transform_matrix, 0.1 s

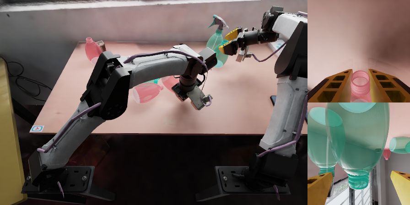R 560 -331 129, 45 75 -48, -86 51 -1, 93. L 327 -135 31, 26 -12 -96, -58 77 -26, 24. Camera -87 -6 545, 59 1 -81, 0 -100 -1
right matrix: -0.235 -0.861 0.452 0.560 -0.420 0.509 0.751 -0.331 -0.876 -0.013 -0.482 0.129; gripper: 0.093
left matrix: -0.774 -0.579 0.257 0.327 -0.621 0.774 -0.124 -0.135 -0.127 -0.255 -0.959 0.031; gripper: 0.024

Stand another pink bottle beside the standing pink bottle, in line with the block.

right matrix: -0.232 -0.867 0.441 0.555 -0.454 0.498 0.739 -0.332 -0.860 -0.029 -0.509 0.142; gripper: 0.094
left matrix: -0.755 -0.601 0.263 0.323 -0.647 0.748 -0.147 -0.138 -0.108 -0.281 -0.954 0.054; gripper: 0.019
